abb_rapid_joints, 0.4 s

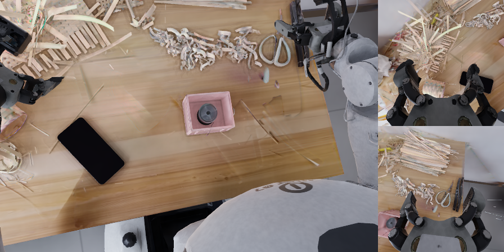R joints -88 -74 90 -126 -75 1 64, 460 -241 186, 80 12 -59, 15 -99 1, 120. L joints 92 -64 -112 -117 46 -45 -66, 418 323 206, 64 -40 -65, -63 -77 -14, 114. Camera 170 173 844, 13 -18 -97, -17 -97 16
T_ROB_R: MoveAbsJ [-88.3,-74.4,90.3,-125.7,-74.8,0.8,64.3], vmax, fine, tool0;
T_ROB_R: g_MoveTo 120.2;
T_ROB_L: MoveAbsJ [91.6,-63.6,-111.6,-117.1,45.5,-44.5,-65.9], vmax, fine, tool0;
T_ROB_L: g_MoveTo 114.1;

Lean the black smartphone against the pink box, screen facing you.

T_ROB_L: MoveAbsJ [95.7,-47.4,-106.7,-115.0,42.6,-57.2,-56.4], vmax, fine, tool0;
T_ROB_L: g_MoveTo 111.2;
